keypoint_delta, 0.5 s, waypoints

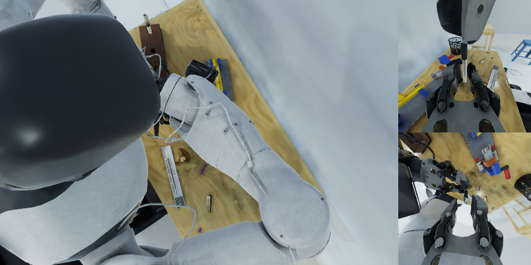R -25 1170 214, -1 100 3, 91 2 -42, 31. L -23 1241 216, 71 0 -70, -70 0 -71, 10. Camera 1359, 0 99 16, 100 0 0

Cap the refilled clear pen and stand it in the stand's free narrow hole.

R518458494494501496506501501 L499502501507502509492502494
